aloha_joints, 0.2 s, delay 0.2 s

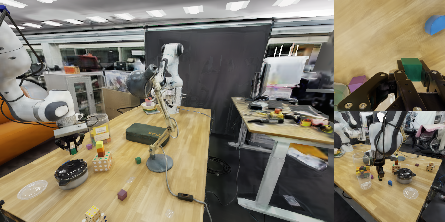R joints 28 38 1 -119 0 158 -43, 504 282 48, 1 1 -100, -94 35 0, 26. Camera 200 -494 515, 82 47 -32, 50 -86 2
[0.482, 0.659, 0.024, -2.076, 0.004, 2.758, -0.751, 0.29]

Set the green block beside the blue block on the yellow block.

[0.349, 0.326, -0.002, -2.227, 0.027, 2.556, -0.770, 0.00]
